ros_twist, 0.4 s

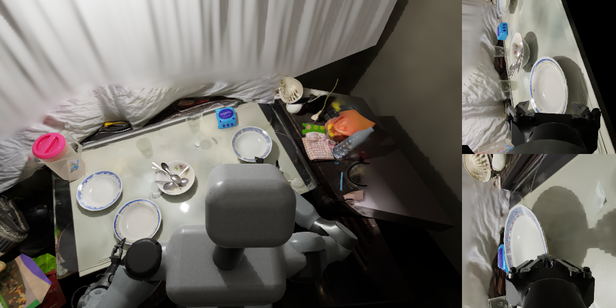R 615 -177 62, 82 13 -55, -53 -15 -83, 6. L 139 429 121, 82 -6 -57, -57 4 -82, 88. Camera -142 9 1372, 51 -3 -86, -2 -100 3

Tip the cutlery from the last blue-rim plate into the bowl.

right_twist: {linear: {x: -0.012, y: -0.052, z: -0.019}, angular: {x: 0.09, y: 0.06, z: -0.14}}
right_gripper: {position: 0.000}
left_twist: {linear: {x: 0.000, y: 0.000, z: 0.000}, angular: {x: 0.00, y: 0.00, z: 0.00}}
left_gripper: {position: 0.089}
